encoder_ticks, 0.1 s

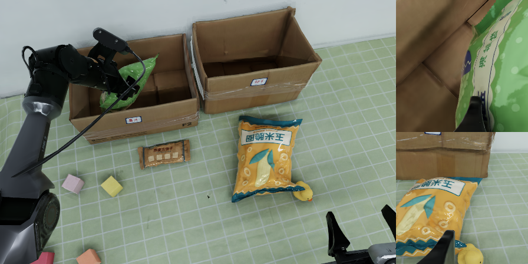R joints -3 -2 1 1 24 -3, 173 -310 190, 94 -6 -35, -5 -100 3, 100. L joints -10 143 -139 -19 63 36, 572 113 147, 35 -36 -87, -70 -72 1, 61. Camera 135 4 755, 41 -7 -91, -16 -99 0
2019,2020,2065,2057,2327,2019,100,1929,3676,472,1837,2770,2459,61

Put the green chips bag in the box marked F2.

2019,2020,2065,2057,2327,2019,100,1951,3716,439,1789,2799,2389,58
